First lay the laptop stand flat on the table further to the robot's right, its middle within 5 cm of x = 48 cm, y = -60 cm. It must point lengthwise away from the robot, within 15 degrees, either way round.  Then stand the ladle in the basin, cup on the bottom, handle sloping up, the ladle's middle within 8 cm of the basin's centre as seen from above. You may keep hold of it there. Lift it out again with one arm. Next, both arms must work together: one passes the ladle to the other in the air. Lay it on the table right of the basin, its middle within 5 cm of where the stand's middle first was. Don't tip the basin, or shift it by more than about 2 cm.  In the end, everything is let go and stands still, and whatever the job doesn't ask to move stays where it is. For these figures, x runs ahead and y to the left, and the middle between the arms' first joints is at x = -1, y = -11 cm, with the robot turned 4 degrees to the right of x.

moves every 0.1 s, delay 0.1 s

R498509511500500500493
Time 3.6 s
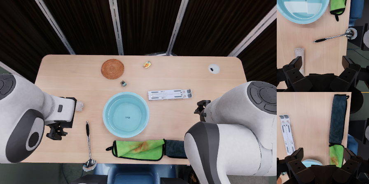C568 R554647274499600501498501400085e551563156 L428650278498600499498499400085e426563161

R496517522500500500493
R493533540500499500495
R490546555499498500500
R487555565497497500500
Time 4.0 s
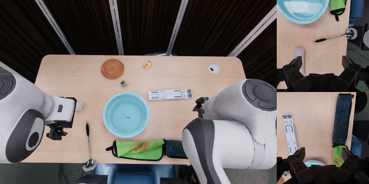C568 R554651280499600503498503400078e551561162 L428650278498600499498499400085e426563161

R485559571496497500500
R485560574496497500500
R485560575497497500500
R485559575497497500500
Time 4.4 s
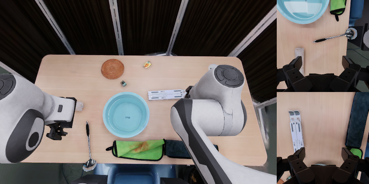C568 R551666298500600503502503400078e551556187 L428650278498600499498499400085e426563161

R485559575497497500500
R486560574498497500500
R487562573498497500500
R489565563
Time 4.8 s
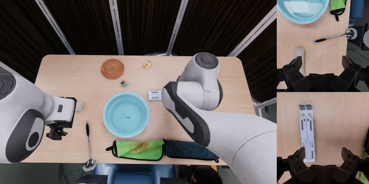C568 R548682317500600501505501400078e551559214 L428650278498600499498499400085e426563161

R491567553
R494558536
R497548523
R498530514
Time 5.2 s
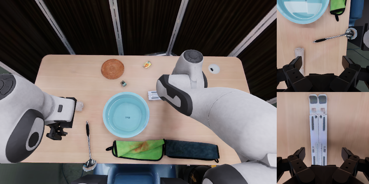C568 R545700330499600500506500400078e550568234 L428650278498600499498499400085e426563161

R499515509
R499505507
R499501505
R499501504
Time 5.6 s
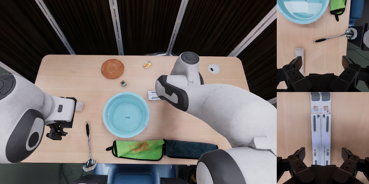C568 R545705333499600499506499400078e550571239 L428650278498600499498499400085e426563161

R499503502
R500504501
R500504500
R500503500
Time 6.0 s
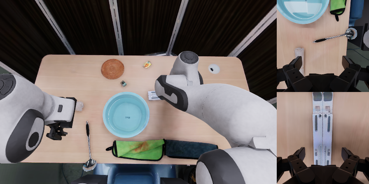C568 R545705333500600500507500400078e550571239 L428650278498600499498499400085e426563161

hold
hold
hold
hold
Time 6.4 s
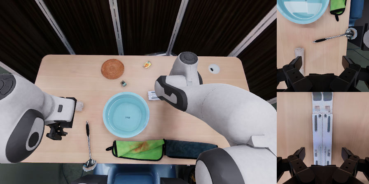C568 R545706333500600500506500400078e550572240 L428650278498600499498499400085e426563161

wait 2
R500511500500499500507
R500522501500499500507
R500536501500499500505
R500546501
R500544501
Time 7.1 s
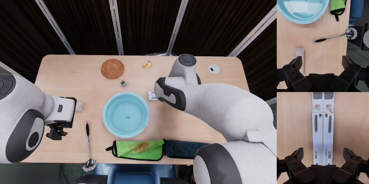C568 R545711333500600500507500400085e550574243 L428650278498600499498499400085e426563161

R501538502
R501526504
R501516504
R501507504
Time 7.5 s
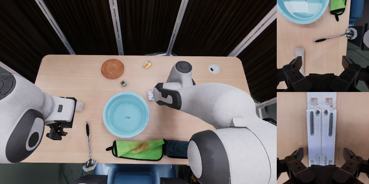C568 R544722333500600499507499400085e550579249 L428650278498600499498499400085e426563161

R502502503
R502500503
R502500502
R502500501
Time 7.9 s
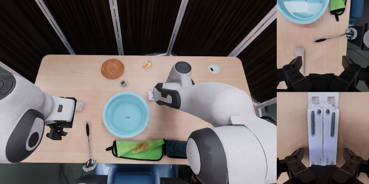C568 R544723334500600500507500400085e550580250 L428650278498600499498499400085e426563161

hold
hold
hold
hold
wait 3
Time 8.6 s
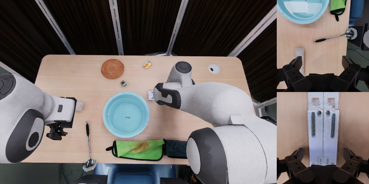C568 R545723334500600500507500400085e550580250 L428650278498600499498499400085e426563161

hold
R499500500500500500460
R500500500500500500460
R500500500500500500460
R500500500500500500460
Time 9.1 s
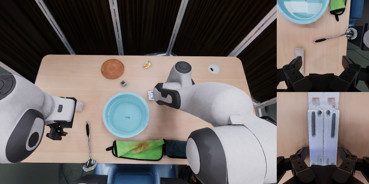C568 R545723334500600500507500400068e550581250 L428650278498600499498499400085e426563161

R500500500500500500460
R500500500500500500460
R500500500500500500460
R500500500500500500460
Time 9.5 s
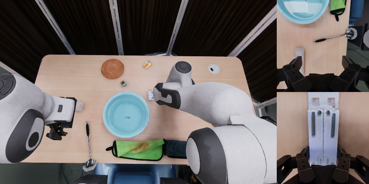C568 R545723334500600500507500400056e550580250 L428650278498600499498499400085e426563161

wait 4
R505488498
R511476497500499500490
R523462493500489500490
R533448489500479500490
R542448482499472500490
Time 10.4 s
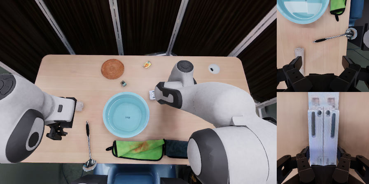C568 R548720335501600501512501401056e551579249 L428650278498600499498499400085e426563161

R547453475498468501490
R548466470497466501490
R547477468497465501490
R546485469497465501490
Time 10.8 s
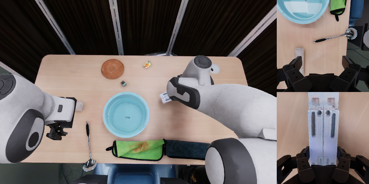C568 R563710333501600502542502409056e557574242 L428650278498600499498499400085e426563161

R545489470497465501490
R544489471498464501490
R544488472498464500490
R544487473498464500490
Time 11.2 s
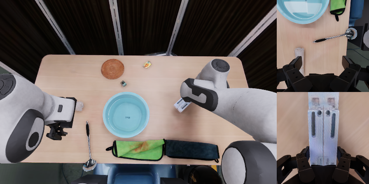C568 R578710328500600501571500429056e564572239 L428650278498600499498499400085e426563161

R544487474499464500490
R544488475499464501490
R544489475499464501490
R542496476499464501490
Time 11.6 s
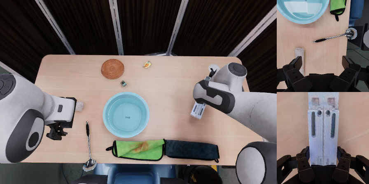C568 R594710323501600501591500458056e570572237 L428650278498600499498499400085e426563161

R540504477499464501490
R530518481499469501490
R521532486499474501490
R509535493500482501490
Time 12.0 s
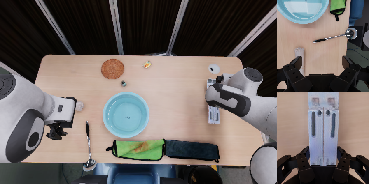C568 R607712317501600500600499490056e576573235 L428650278498600499498499400085e426563161

R501533498500489501490
R498523502501494501490
R499513504501497501490
R500504505
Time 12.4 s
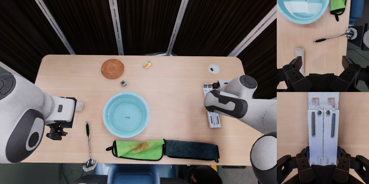C568 R608723315501600499600499501056e580577239 L428650278498600499498499400085e426563161

R501498504
R501498503
R500498502
R500498502
R500498502
R500498501
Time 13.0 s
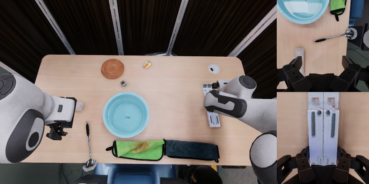C568 R608723316501600499600499502056e580578240 L428650278498600499498499400085e426563161

hold
hold
hold
hold
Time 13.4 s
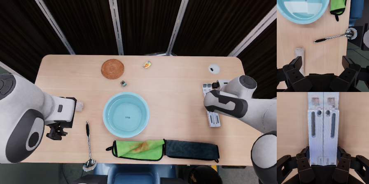C568 R608723316500600500600500503056e581578240 L428650278498600499498499400085e426563161

hold
hold
hold
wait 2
R500499499500500500525
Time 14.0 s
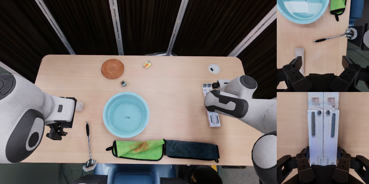C568 R608723316500600500600500503056e581578240 L428650278498600499498499400085e426563161

R500499499500500500525
R500499499500500500525
R500499499500500500518
R500500499500500500509
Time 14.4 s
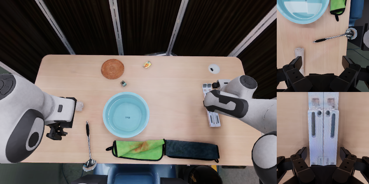C568 R608723316500600500600500503075e581578240 L428650278498600499498499400085e426563161

hold
hold
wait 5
R499487499 L499511499499505499463
R499474499 L499522498499510498463
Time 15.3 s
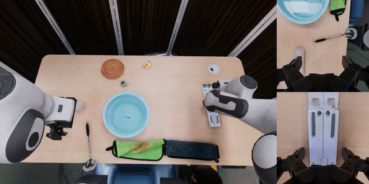C568 R608723316500600500600500503080e581578239 L428650278498600499498499400083e426563161

R499452499 L498534496498520497467
R498434496 L498543496497528496476
R496426494 L498547495496533495486
R494426492 L498548495496535495500
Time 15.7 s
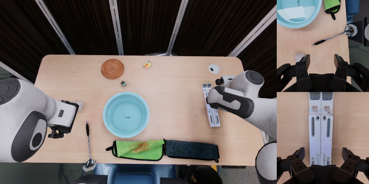C568 R610712318501600501600498504080e579573235 L428657277500600497479497402050e424562164

R492440491 L497547496496536495500
R490456490498501503500 L497547496497537495500
R490477491498501503500 L497546497497537495500
R490491492498501503500 L497546496497537496500
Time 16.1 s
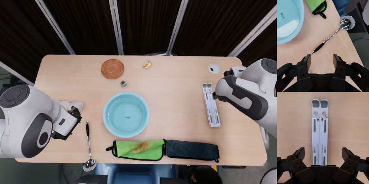C568 R611693318503600501600497504080e573566226 L428670276505600492447496415048e421559171

R491500493499501503500 L497546497496537496500
R491502494499501503500 L497547497496537496500
R492502495499501503500 L496547499496537496500
R493500497499501503500 L495548500496537496500
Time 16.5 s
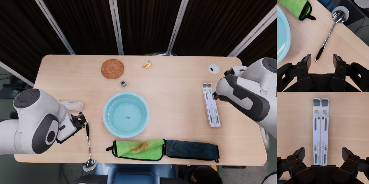C568 R610692317502600500600498504080e571565225 L427682274506599487420497440048e419557181

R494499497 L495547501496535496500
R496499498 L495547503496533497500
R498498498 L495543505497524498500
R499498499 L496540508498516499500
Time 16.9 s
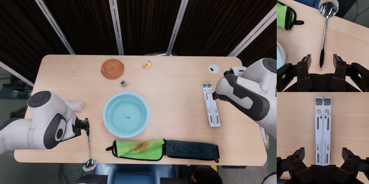C568 R608692316500600500600500503080e571565224 L426694274505598482405500470048e419556195

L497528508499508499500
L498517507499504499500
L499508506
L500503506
